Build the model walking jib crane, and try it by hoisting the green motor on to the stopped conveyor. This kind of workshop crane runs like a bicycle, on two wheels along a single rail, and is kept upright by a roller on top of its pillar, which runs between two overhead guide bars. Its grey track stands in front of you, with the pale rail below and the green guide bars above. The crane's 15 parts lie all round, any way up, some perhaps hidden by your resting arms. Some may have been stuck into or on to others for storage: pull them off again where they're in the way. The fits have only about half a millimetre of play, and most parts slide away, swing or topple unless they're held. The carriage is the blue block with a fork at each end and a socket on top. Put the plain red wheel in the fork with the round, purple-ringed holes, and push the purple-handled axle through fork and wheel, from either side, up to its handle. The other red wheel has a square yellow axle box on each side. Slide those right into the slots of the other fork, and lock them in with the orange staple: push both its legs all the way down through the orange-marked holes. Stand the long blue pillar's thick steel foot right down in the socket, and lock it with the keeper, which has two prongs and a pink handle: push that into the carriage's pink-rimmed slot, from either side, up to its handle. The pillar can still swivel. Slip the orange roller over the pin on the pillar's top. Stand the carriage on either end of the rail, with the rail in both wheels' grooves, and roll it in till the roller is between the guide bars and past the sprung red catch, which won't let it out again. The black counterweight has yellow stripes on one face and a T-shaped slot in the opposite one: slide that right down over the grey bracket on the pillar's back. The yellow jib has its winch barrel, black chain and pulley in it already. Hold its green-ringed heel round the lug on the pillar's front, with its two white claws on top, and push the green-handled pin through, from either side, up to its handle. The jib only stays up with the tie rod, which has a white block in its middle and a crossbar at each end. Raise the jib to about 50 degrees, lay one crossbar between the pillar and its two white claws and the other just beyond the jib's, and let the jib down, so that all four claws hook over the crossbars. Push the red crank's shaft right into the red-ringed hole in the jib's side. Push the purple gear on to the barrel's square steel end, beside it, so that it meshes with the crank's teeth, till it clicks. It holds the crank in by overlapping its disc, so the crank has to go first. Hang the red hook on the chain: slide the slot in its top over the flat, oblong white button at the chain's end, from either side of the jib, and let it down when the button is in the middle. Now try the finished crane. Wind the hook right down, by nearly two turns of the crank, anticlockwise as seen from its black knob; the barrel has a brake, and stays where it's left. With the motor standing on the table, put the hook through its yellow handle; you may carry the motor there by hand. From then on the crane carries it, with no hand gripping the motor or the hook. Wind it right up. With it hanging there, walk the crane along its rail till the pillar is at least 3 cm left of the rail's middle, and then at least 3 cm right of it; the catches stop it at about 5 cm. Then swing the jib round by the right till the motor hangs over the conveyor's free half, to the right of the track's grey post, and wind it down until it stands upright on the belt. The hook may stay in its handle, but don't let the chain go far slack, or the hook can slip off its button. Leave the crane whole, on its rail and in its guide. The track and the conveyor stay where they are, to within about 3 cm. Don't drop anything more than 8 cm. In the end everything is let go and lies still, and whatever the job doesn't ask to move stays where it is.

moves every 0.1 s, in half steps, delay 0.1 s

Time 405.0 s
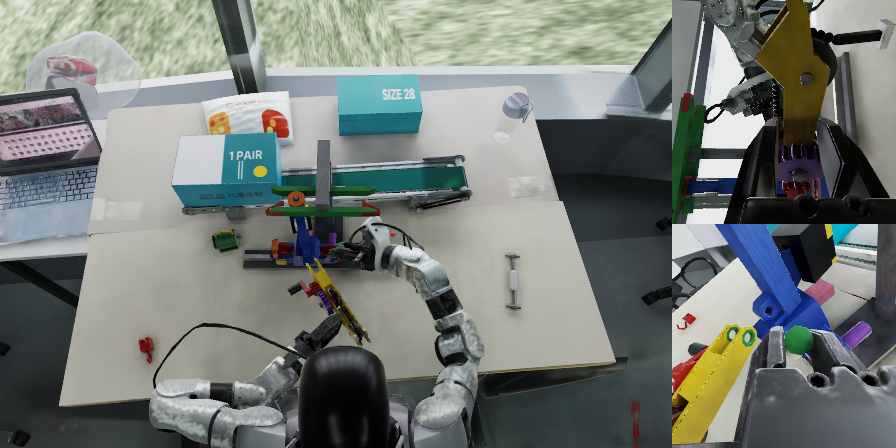C564 R494736350412534533546544577016e553722296 L499735314568504574501600494024e426718271

R496482508507500500490 L507490493
R495482506507500500490 L509486492504504495490
R495484506 L508490490502504496490
R495484506 L508490490
